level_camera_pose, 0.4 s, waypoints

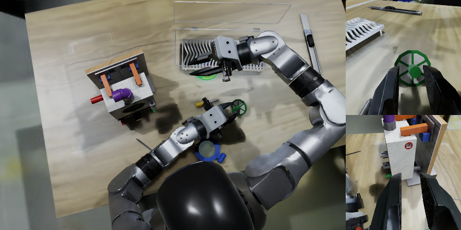R 48 747 235, -92 35 -16, -17 1 99, 18. L 166 894 169, 83 25 50, 52 0 -86, 25. Camera 931, 0 99 17, 100 0 0
R512687309408535484483501599018 L541723292583525550552500414025

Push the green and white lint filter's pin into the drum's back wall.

L542723292583525550551501414020
